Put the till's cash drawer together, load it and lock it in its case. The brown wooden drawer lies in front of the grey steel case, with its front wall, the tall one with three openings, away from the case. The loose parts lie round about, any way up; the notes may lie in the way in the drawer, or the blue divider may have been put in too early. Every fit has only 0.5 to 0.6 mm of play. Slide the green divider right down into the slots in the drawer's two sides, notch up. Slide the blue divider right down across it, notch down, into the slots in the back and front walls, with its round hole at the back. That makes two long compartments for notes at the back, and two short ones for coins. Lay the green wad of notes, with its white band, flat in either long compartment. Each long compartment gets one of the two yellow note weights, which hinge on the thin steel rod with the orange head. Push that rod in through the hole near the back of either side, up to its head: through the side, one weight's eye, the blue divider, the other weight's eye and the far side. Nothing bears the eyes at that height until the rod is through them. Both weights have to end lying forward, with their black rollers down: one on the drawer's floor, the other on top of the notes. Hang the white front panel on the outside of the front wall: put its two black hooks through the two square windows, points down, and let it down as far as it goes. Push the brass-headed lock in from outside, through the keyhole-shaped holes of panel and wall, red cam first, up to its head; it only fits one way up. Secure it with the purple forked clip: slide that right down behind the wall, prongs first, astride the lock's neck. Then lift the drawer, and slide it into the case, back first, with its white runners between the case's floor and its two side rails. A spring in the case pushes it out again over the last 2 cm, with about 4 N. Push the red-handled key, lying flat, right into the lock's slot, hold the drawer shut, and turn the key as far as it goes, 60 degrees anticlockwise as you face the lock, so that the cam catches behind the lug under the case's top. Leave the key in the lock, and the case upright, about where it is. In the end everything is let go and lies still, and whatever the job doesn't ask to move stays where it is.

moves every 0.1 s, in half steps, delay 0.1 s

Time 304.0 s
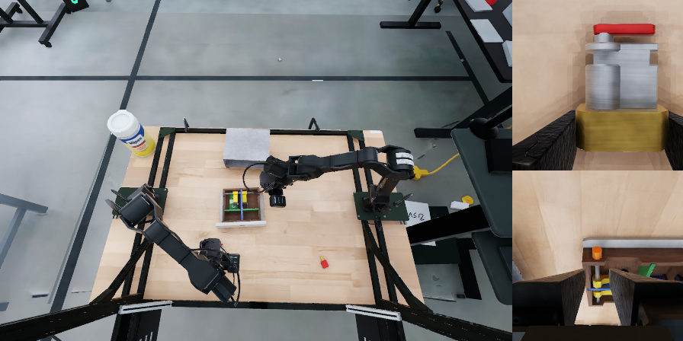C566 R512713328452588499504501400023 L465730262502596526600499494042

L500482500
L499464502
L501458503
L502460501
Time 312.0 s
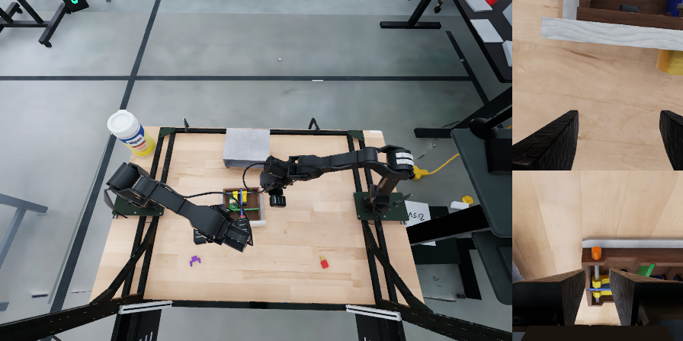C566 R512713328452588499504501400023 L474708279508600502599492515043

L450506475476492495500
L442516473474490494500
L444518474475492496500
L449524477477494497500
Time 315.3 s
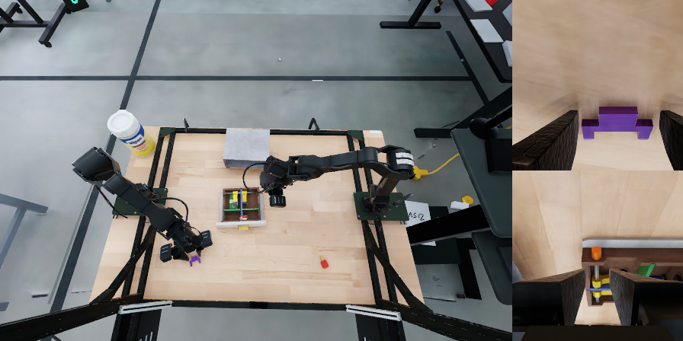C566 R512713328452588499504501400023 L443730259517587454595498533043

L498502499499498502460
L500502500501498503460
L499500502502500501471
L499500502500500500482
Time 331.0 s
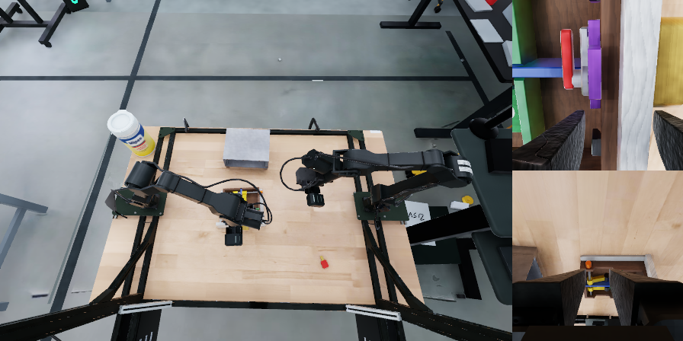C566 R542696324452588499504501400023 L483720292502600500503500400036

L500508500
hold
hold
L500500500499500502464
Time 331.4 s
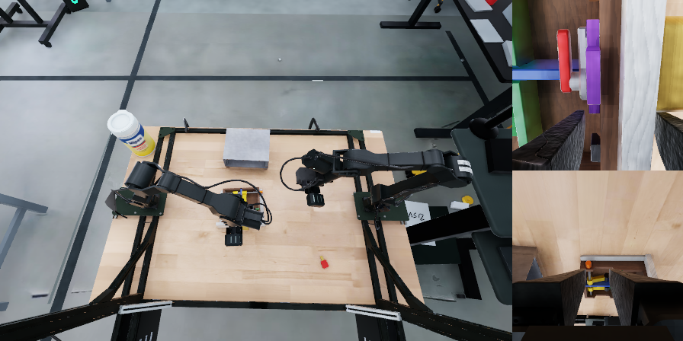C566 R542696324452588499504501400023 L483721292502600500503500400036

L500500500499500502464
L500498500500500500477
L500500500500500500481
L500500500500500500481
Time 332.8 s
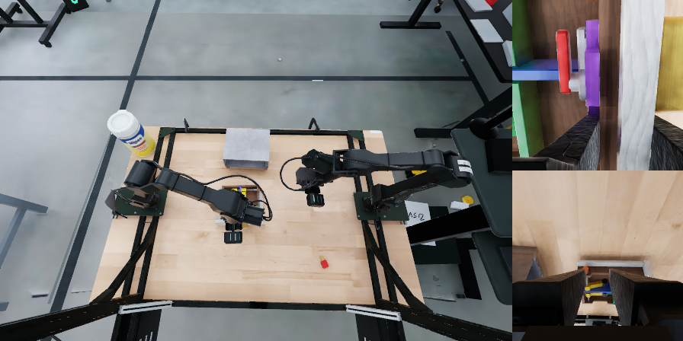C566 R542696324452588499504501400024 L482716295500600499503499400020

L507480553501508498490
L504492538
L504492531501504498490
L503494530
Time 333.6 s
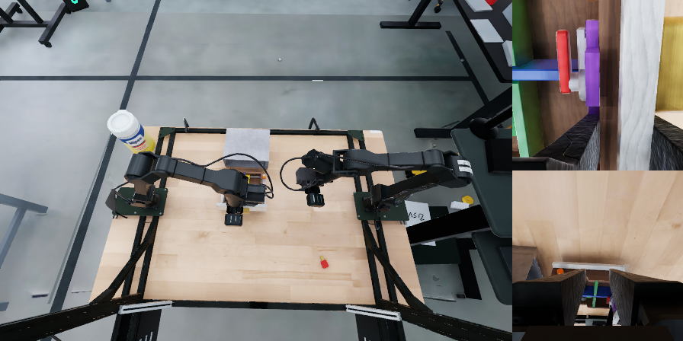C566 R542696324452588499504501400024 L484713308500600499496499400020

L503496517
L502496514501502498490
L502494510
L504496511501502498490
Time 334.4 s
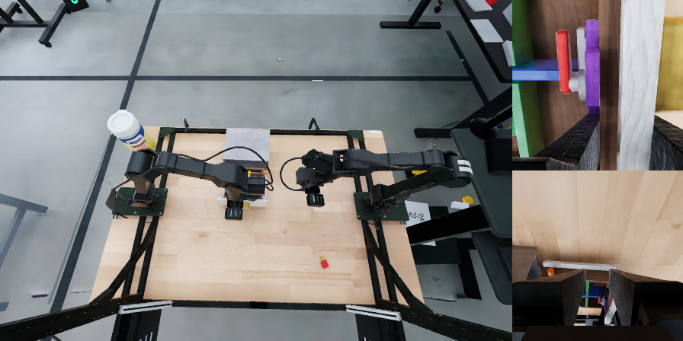C566 R542696324452588499504501400024 L484713313501600499495499400020

L502496501
L502496501
L502496501
L502496501
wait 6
L500502509
L499506520
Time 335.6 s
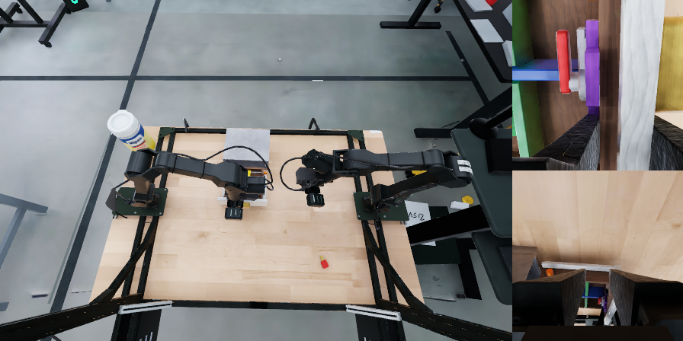C566 R542696324452588499504501400024 L484712313501600499494499400020

L500506522
L499504520
L501502516
L500504513
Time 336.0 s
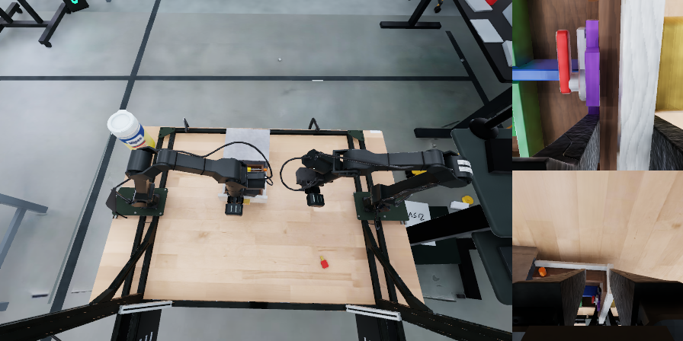C566 R542696324452588499504501400024 L484713317502600499494500400020

L502502514
L500502513
L501502512
L500502509
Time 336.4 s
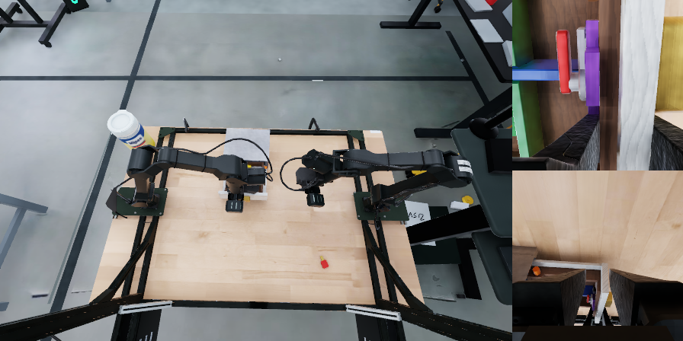C566 R542696324452588499504501400024 L485713320502600499494500400020

L499502511
L499504511
L501502507
L500502504
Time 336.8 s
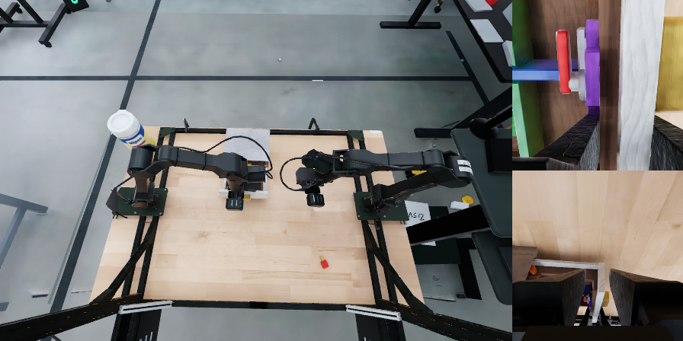C566 R542696324452588499504501400024 L485713322502600499494499400020

hold
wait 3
L500502513502500501490
L501502525
L500500531
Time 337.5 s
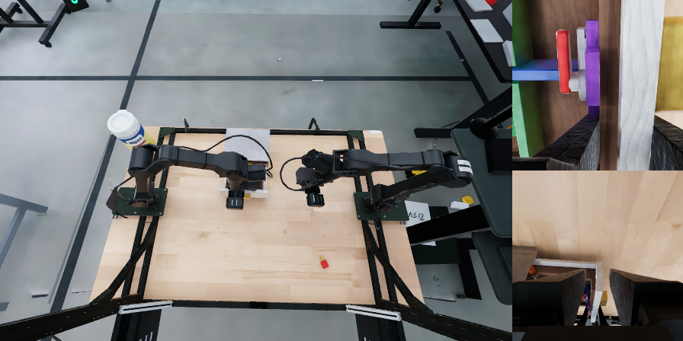C566 R542696324452588499504501400024 L485714325502600500494500400020

L500500531
L502500537
L501500543
L503500548
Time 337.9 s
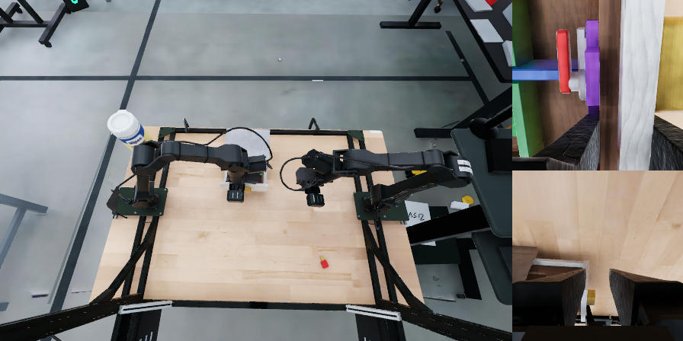C566 R542696324452588499504501400024 L485714331502600500494500400020

L502500550
L501500530
L501500525
L503500526
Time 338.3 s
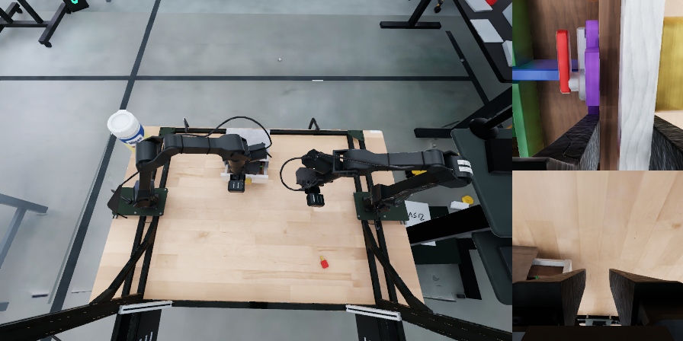C566 R542696324452588499504501400024 L486713339502600500494500400020

L501500530
L500500522
L499500515
L501502512
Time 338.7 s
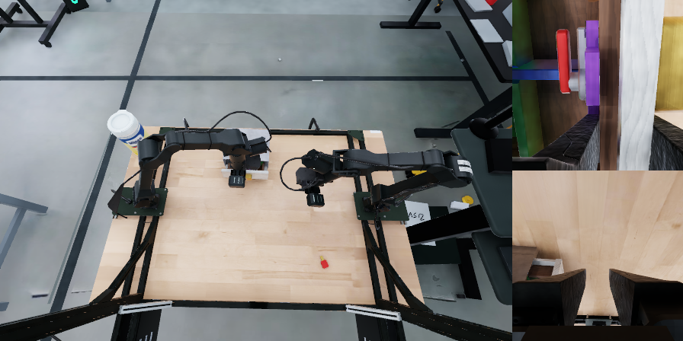C566 R542696324452588499504501400024 L486713344502600500494500400020

L501502512
L501500512
L499500511
L500500509
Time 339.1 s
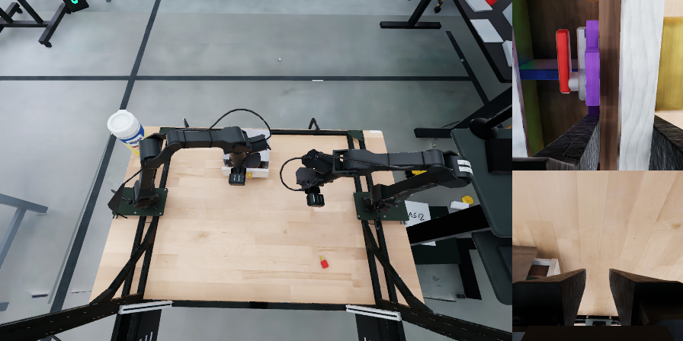C566 R542696324452588499504501400024 L486713346502600499494500400020

L500502509
L501500507
hold
hold
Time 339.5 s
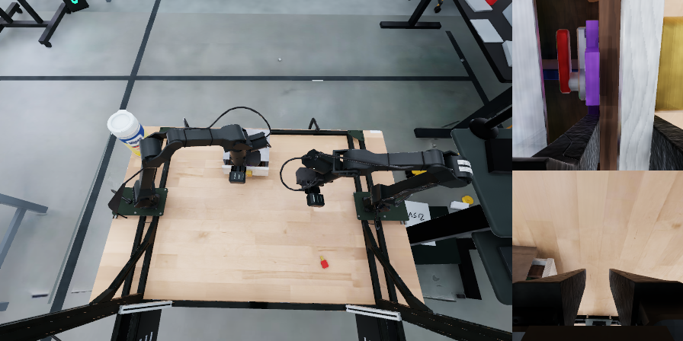C566 R542696324452588499504501400024 L486713348502600500494500400020

hold
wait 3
R507508477496498494540 L500502500502500501514
R516520454495494488540 L500502500502500501510
R523524440494490486531 L498484499500500500509
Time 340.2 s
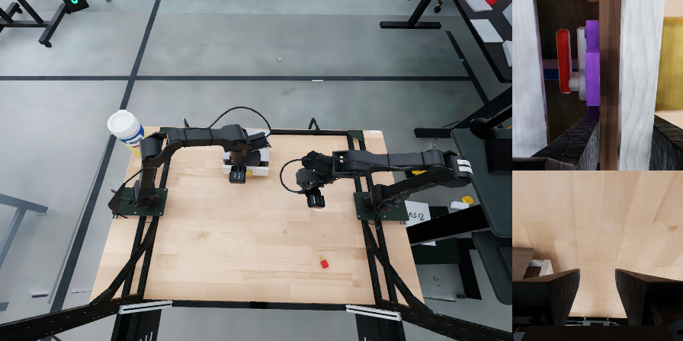C566 R543696321454589498506500400046 L486713348502600500494500400025

R527526437494490486512 L499468497
R526526439494492486500 L501460498
R524526438496492485500 L504464487502502496500
R525526437497490483500 L513466475504504493500
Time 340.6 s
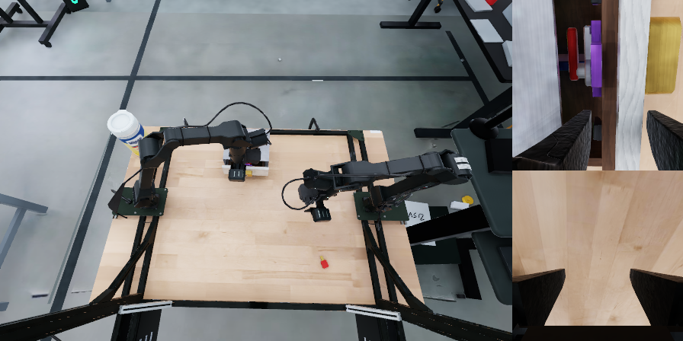C566 R548701309463593491512495401067 L486707348502600500494501400029

R528526436497490483500 L518466469504504493500
R525526437499490484500 L529480456504504487540
R525526437501492485500 L536494446505504480540
R524524438503492486500 L541500436506506479538
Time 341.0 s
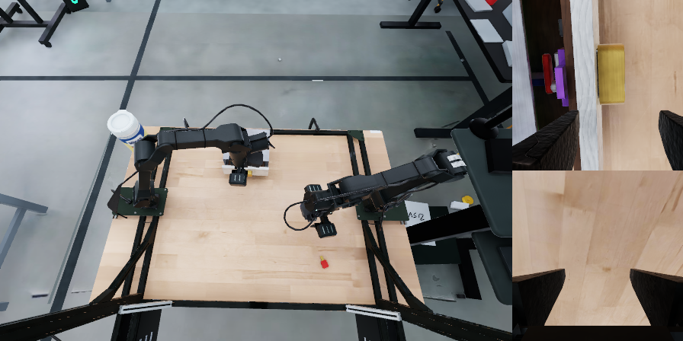C566 R552707296475596488518492402067 L491702340510599503491504401051

R515516461503494490500 L524502461504504488519
R516516459503494490500 L524500461502504487508
R521520450504492488500 L533500452503504481500
R525524437504490487500 L541500436503508477500
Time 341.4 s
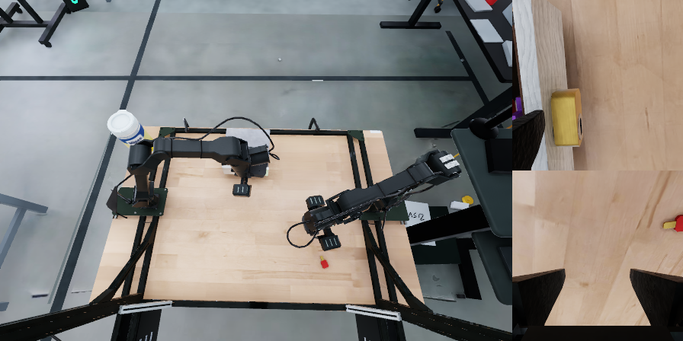C566 R557711284484598489523493403067 L499701329524597505488508401079

R515516461504494493500 L527500460501504485500
R515514461505496494500 L524500461500504487500
R521520450507494490500 L532498449500504482500
R525524437506492487500 L539500435500506478500
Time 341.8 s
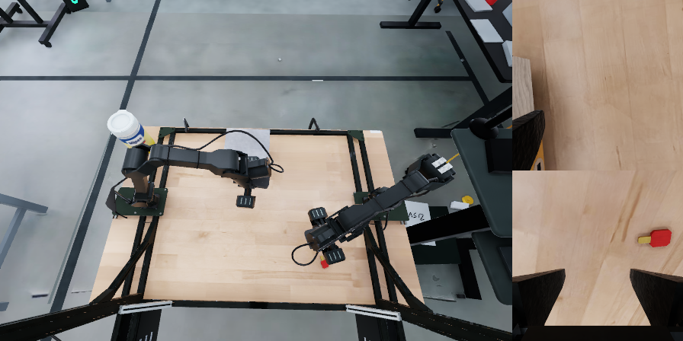C566 R560714276490599491527494404067 L504701321534594504485510402079

R515516461504494491500 L525500459498504486500
R511510465504496496500 L523504462497504487500
R514514462507496495500 L534502450496504482500
R519518453508492493500 L540504433496506478500
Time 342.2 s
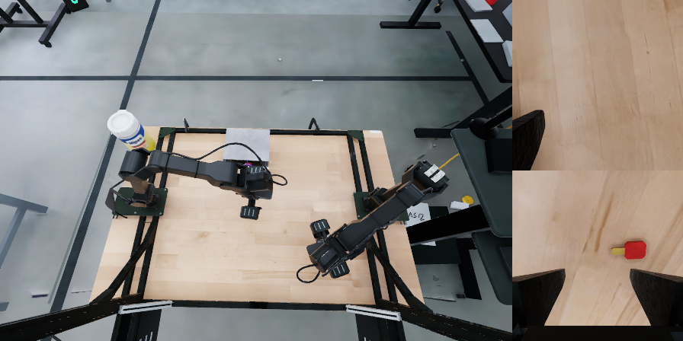C566 R563717267496600495531496405067 L511701311546589502483511402079

R511512470504496496500 L525506459496504487500
R506508479504498497500 L524508461496504487500
R509508478504496497500 L532510449494506481500
R511508474504496496500 L540514433493508479500
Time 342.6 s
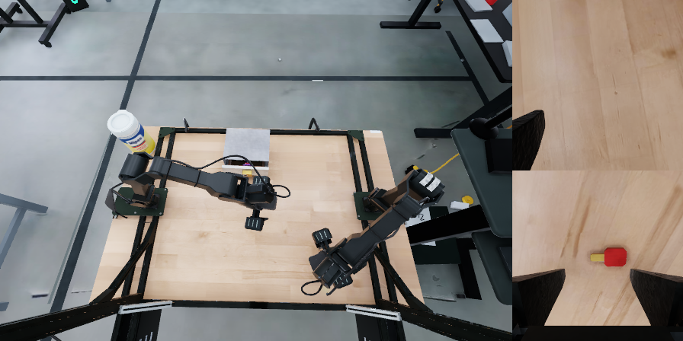C566 R566720261500600498533499406067 L517702301556583498481510402079

R508508484 L526510457496504487500
R503504495 L524512461495504488500
L531516451495506484500
L538520437492508480500
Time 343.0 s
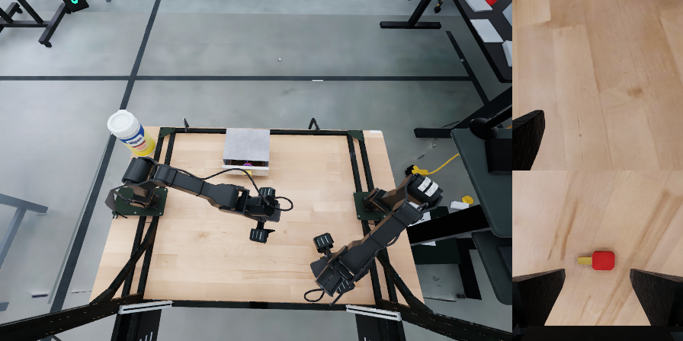C566 R567721258501600500534500406067 L523704291565575492478508403079

L523512458495504488500
L523512458493506487500
L532514449492506485500
L536518437491508482500
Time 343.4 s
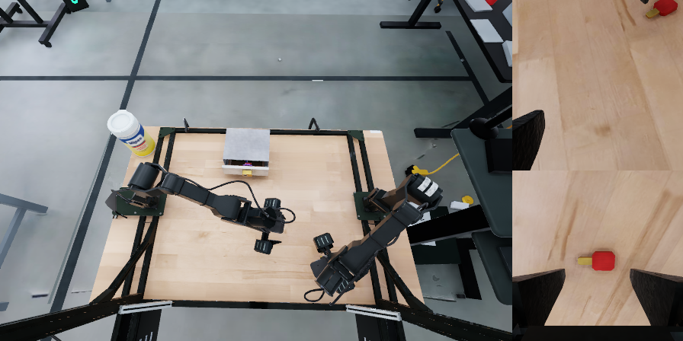C566 R567721258501600500534500406067 L530706281573567486475506403079

L522512460493506487500
L521508466495504488500
L522510464494504490500
L521512462494504490500
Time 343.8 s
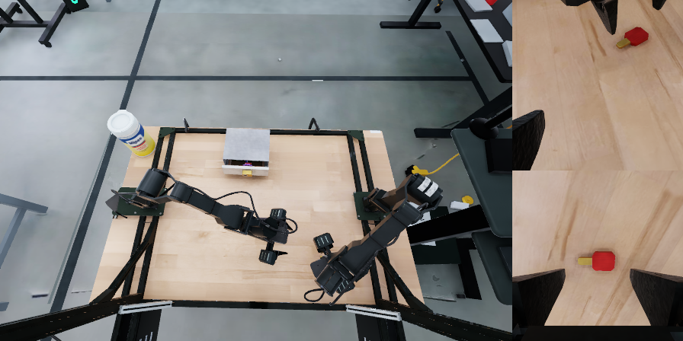C566 R567721258501600500534500406067 L535708272578559479472504404079

L517510470496504491500
L513506479496504494500
L509506482496502496500
L508506484497502496500
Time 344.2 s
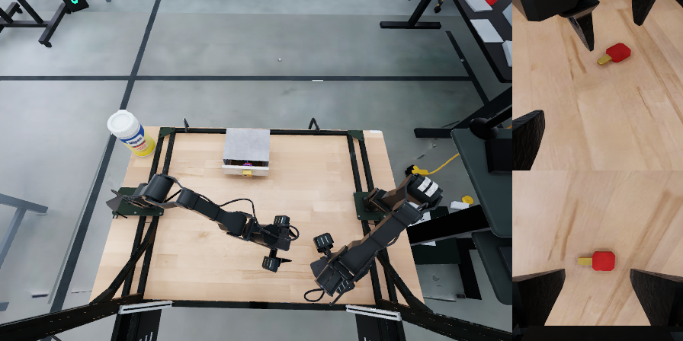C566 R567721258501600500534500406067 L538710267581554475469502405079

L507506486497502496500
L505506489
L504504491499502497500
L504504491
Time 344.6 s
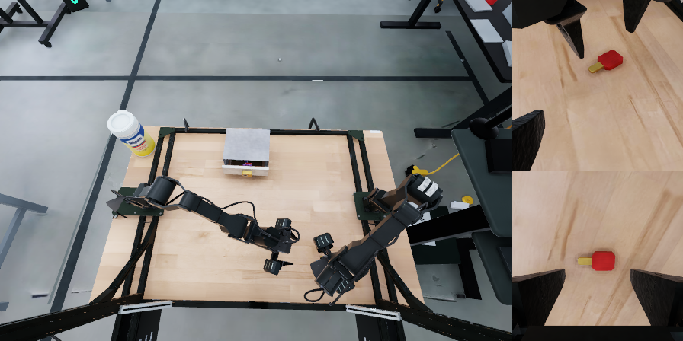C566 R567721258501600500534500406067 L540710264582551474469501405079

L505504489497502496500
L504504491
L501506494
L499504497
